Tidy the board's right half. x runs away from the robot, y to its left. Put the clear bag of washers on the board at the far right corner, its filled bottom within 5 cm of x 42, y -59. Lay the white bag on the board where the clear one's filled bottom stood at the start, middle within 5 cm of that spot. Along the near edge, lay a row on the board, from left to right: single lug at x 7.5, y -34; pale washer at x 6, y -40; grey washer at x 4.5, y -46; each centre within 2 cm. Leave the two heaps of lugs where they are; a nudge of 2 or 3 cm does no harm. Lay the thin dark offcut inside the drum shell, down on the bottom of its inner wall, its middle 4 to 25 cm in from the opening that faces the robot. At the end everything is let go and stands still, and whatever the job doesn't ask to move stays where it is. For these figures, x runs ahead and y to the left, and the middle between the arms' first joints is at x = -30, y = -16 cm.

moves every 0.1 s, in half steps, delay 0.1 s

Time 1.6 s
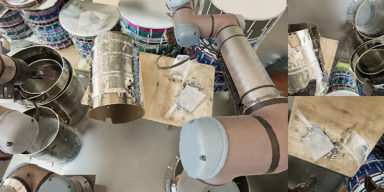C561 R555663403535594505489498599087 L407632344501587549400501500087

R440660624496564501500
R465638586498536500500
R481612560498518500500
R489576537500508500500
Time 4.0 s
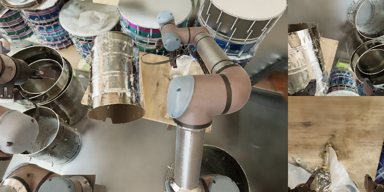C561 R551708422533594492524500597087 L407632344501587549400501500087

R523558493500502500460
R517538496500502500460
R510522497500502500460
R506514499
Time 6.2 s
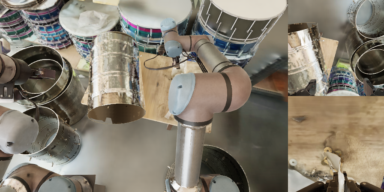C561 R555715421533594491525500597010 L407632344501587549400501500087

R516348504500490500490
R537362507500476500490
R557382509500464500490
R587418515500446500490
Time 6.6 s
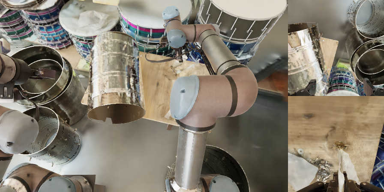C561 R557699421533594493520501598010 L407632344501587549400501500087

R611448518500430500490
R640472523500410500490
R662484526500396498490
R674492529502386498490
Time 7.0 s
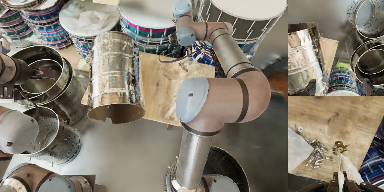C561 R569691424534594502493501600010 L407632344501587549400501500087

R680494530502382498490
R668496527502390498490
R654496525502400498490
R627506520502418498490
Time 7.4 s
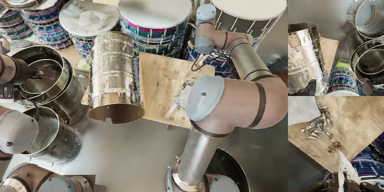C561 R590691427529594517448500586010 L407632344501587549400501500087

R605516517500432498490
R575542511500452500490
R551564508500466500490
R530592504500480500490
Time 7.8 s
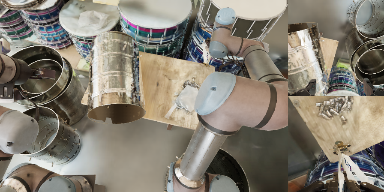C561 R603692429523594526425500566010 L407632344501587549400501500087

R516610502500490500490
R506616501
R502616500
R500598500
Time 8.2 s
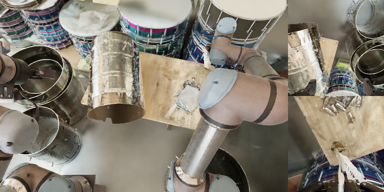C561 R606704430521594527421500562011 L407632344501587549400501500087

R500580500
R500556500500500500540
R500538500500500500540
R498524500500500500540
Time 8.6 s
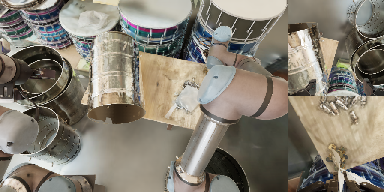C561 R606714430521594527421500562011 L407632344501587549400501500087

R498516500500500500540
R498510498500500500540
R498508500500500500540
R498506500500500500540
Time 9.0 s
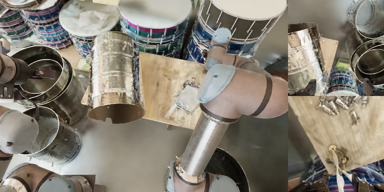C561 R606716430521594527421500562048 L407632344501587549400501500087

R498504500500500500538
R498504500498500500532
R500502500498500500521
R500502500498500500507
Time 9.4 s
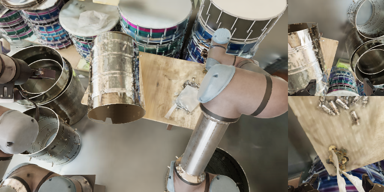C561 R606716430521594527421500562084 L407632344501587549400501500087

hold
hold
hold
hold
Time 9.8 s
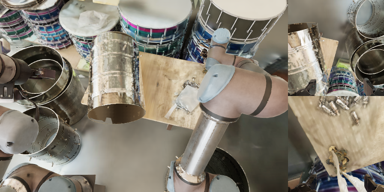C561 R606717430521594527421501562087 L407632344501587549400501500087

hold
R497482496
R491464489
R484428480
R477394471
R463364453
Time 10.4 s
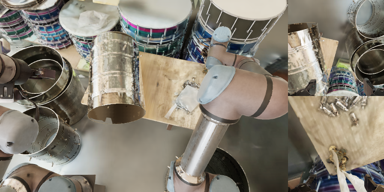C561 R606713429521594526421501562087 L407632344501587549400501500087

R453340440
R426374410496498503492
R403414385491498509492
R384468365487498510485
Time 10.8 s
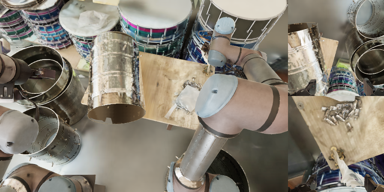C561 R600696422521594526421501561087 L407632344501587549400501500087

R369510351484498514485
R364538346484500514482
R360554342482500514485
R358562342482500514482
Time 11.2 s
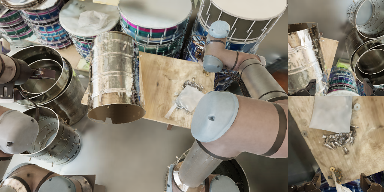C561 R585695406516597520421500561074 L407632344501587549400501500087

R358564340482500516484
R358566340482498516482
R358566340482498516485
R360566340482498514482
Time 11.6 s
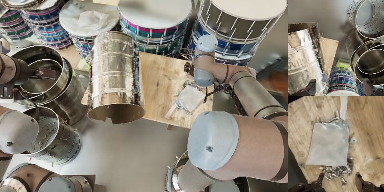C561 R568703387510599513421500561058 L407632344501587549400501500087

R360566342480498514485
R371562353482500514485
R382556365484500512487
R404546392487500510490
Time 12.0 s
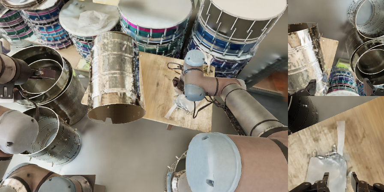C561 R552711368504600505420500560043 L407632344501587549400501500087

R426536414491500509493
R451524442493500505500
R470514464
R484508480
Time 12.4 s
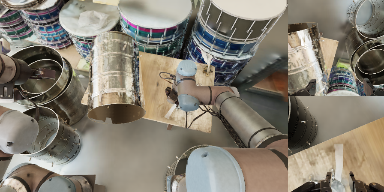C561 R542715357501600501420500560035 L407632344501587549400501500087

R491504489
R495502493
R497500496
hold
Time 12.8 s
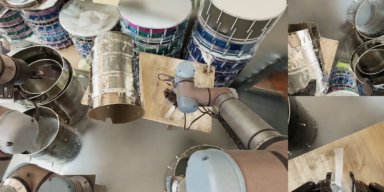C561 R541716356500600500420500560034 L407632344501587549400501500087

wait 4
R502516502
R502532502
R501558504
R502578502
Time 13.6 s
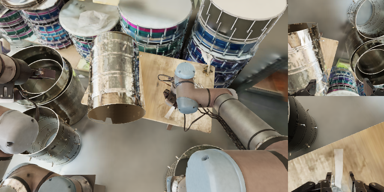C561 R541717355500600500420500560034 L407632344501587549400501500087

R502590502
R502594502
R502586502
R502576500
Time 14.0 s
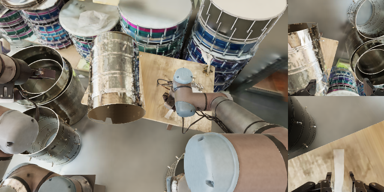C561 R541727356500600500420500560034 L407632344501587549400501500087

R502554500500500500466
R502536500500500500466
R502522500500500500466
R502514500
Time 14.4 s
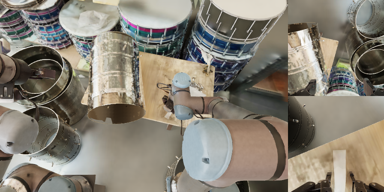C561 R541734356500600500420500560029 L407632344501587549400501500087

R502510500500500500476
R502506500500500500480
R502504502500500500480
R500502502500500500481
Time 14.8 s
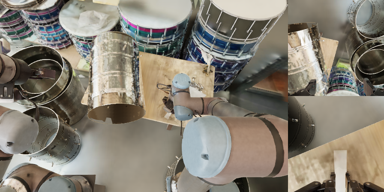C561 R541735356500600500420500560020 L407632344501587549400501500087

hold
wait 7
R504482500
R506462503
R515424510
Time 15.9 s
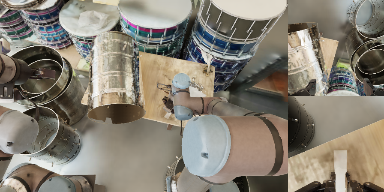C561 R541735356500600500420500560020 L407632344501587549400501500087

R522392517
R535362528
R546342536
R557332545
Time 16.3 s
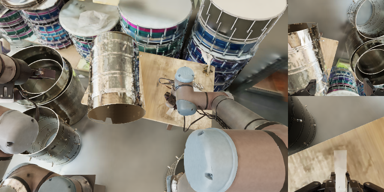C561 R543724358500600500420500560020 L407632344501587549400501500087

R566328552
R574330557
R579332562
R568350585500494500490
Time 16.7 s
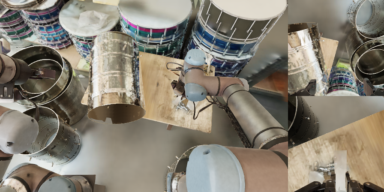C561 R550704364500600500420500560020 L407632344501587549400501500087

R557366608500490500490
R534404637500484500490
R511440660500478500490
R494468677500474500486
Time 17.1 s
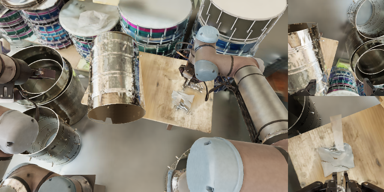C561 R557688377500600500418500557012 L407632344501587549400501500087

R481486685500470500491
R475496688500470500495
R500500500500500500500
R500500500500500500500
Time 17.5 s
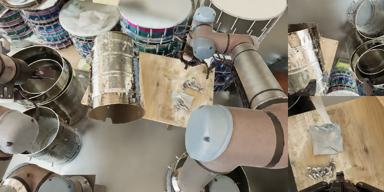C561 R556685398500600501412500548000 L407632344501587549400501500087

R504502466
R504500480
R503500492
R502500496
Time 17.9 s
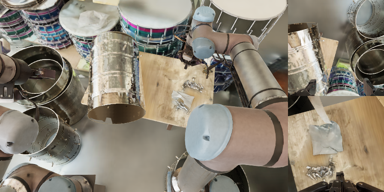C561 R556685396500600501413500549000 L407632344501587549400501500087

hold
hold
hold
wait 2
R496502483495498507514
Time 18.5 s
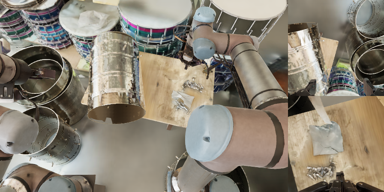C561 R556685396500600501413500549000 L407632344501587549400501500087

R494504465492496515506
R489508426482494532518
R485512395474490545518
R481516359464488562525
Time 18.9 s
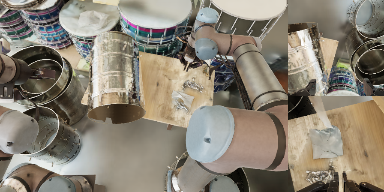C561 R556685392494600497412496548009 L407632344501587549400501500087

R476518332459486574525
R472522331456486577532
R469524339458486576527
R465534371469490557518
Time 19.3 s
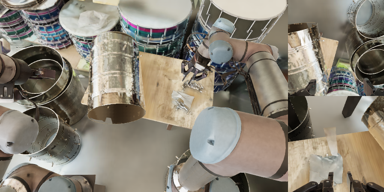C561 R554688374468593480413480545031 L407632344501587549400501500087

R462544399479494538512
R462548429489496523500
R464550449495498511500
R474540469497500506460
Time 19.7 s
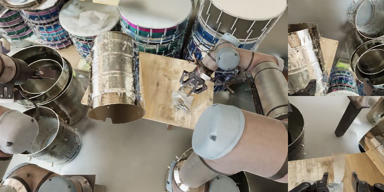C561 R549693360452582469417468545046 L407632344501587549400501500087

R482528482500500502460
R487518490500500502460
R491510495
R494506497500500500465
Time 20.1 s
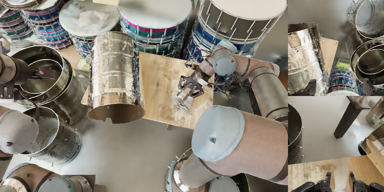C561 R547697357451581469417467545029 L407632344501587549400501500087

R496504498500500500478
R496502498500500500478
R498502500500500500479
hold
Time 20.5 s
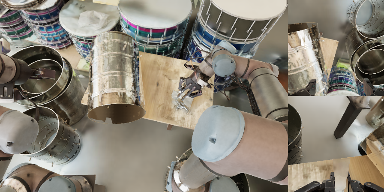C561 R546697357450581469417466545021 L407632344501587549400501500087

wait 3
R504486513504500497490
R509474525509500491490
R516450550518500484490
R523428573527500475490
R527412596538500468490
R527402612547500461490
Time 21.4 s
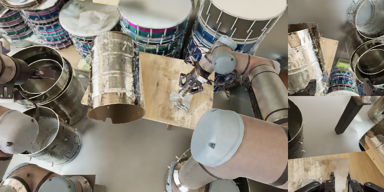C561 R548693362455586474415468543021 L407632344501587549400501500087

R522406630554502456490
R519410643560502451490
R515434661565502448490
R513454675569502444490
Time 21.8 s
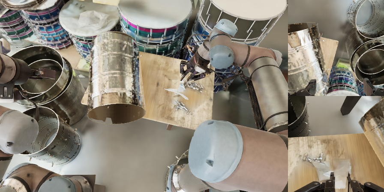C561 R551682377471596493410475537021 L407632344501587549400501500087

R510480685572502442490
R509502689572502442490
R508520682572502442490
R505532674570504442490
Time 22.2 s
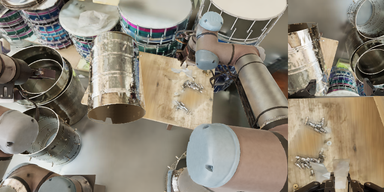C561 R552679399495597522406488532021 L407632344501587549400501500087

R500554631554502456490
R495574590538502470490
R485592536522502483490
R478604495511502491490
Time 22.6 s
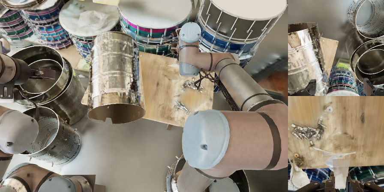C561 R552685416513589545405498531021 L407632344501587549400501500087

R467610460505502495490
R458612434
R453614420
R448614411
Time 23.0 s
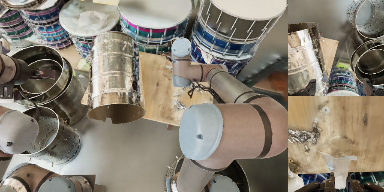C561 R548698413516587547405500531021 L407632344501587549400501500087

R449616409
R449618409
R452616416
R455612420
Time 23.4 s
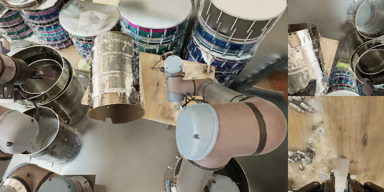C561 R542712402516587547405500532021 L407632344501587549400501500087

R460606429
R464600435
R470586446
R475574455
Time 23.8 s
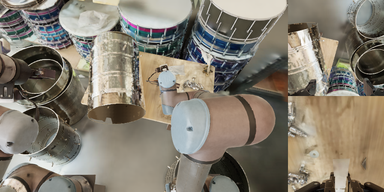C561 R537725394516587547405500532021 L407632344501587549400501500087

R484554470500500500519
R490536481500500500519
R497522490500500500519
R499512494500500500519
